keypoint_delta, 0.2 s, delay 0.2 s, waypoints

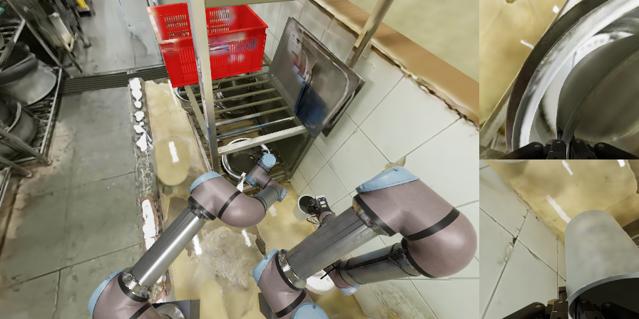R 449 967 322, 15 79 59, -96 -1 27, 8. L 191 1118 642, 2 92 39, -81 -21 54, 4. Camera 1432, 4 85 53, 100 -4 0

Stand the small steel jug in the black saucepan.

R500499500492501501508501497 L499513499503501500496499505
